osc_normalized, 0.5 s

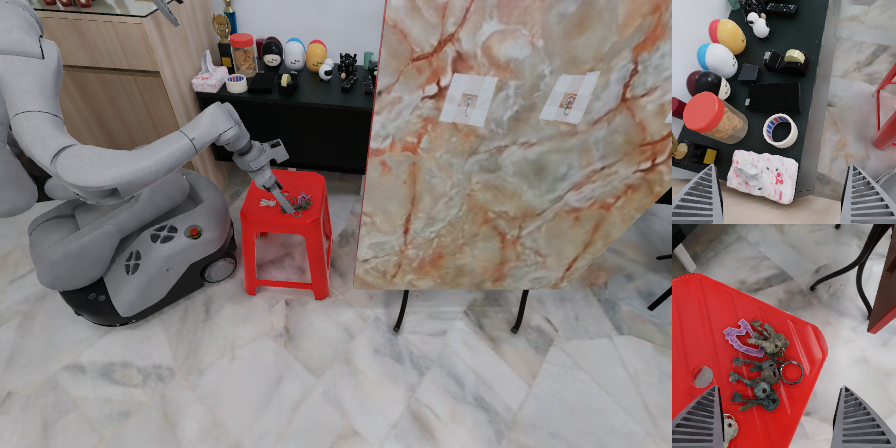R 430 -435 75, 39 -11 -91, -27 -96 0, 109. L 442 228 468, 53 -2 -84, -50 -81 -29, 119. Camera 54 -1136 801, 45 51 -73, 78 -62 4

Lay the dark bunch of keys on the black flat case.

[0.213, 0.052, -0.241, 0.010, -0.005, 0.023, -0.84, 0.000, 0.000, 0.000, 0.000, 0.000, 0.000, -0.98]
